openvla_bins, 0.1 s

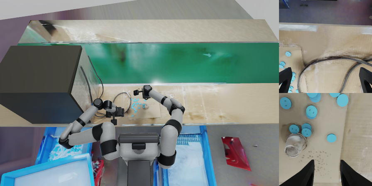R 60 39 1444, 1 52 86, -6 -85 52, 33. L -181 181 1271, 5 52 85, -100 6 2, 89. Camera 1337, 0 -51 -86

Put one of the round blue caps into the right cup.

128 131 133 128 128 128 95 128 128 128 128 128 128 253
